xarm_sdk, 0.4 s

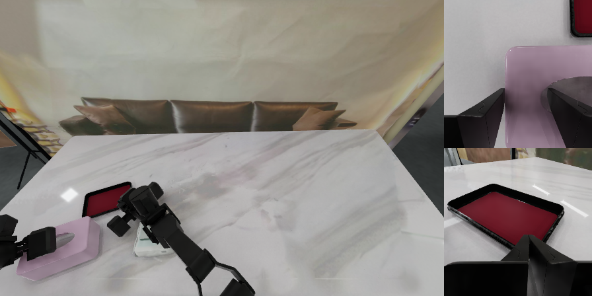R 489 326 27, 51 78 -36, 84 -54 0, 0. L 316 508 83, 37 18 -91, 37 -93 -3, 40. Camera 157 -10 617, 71 0 -70, -1 -100 -1
right.set_servo_cartesian([489.2, 325.8, 27.2, 179.4, -68.9, 57.8])
right.set_gripper_position(0)
left.set_servo_cartesian([316.1, 507.8, 82.7, -177.9, -24.2, 20.9])
left.set_gripper_position(400)

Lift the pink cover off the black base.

right.set_servo_cartesian([490.0, 324.8, 25.3, 179.7, -68.5, 57.7])
left.set_servo_cartesian([316.2, 507.8, 73.7, -177.5, -24.4, 21.1])
left.set_gripper_position(332)
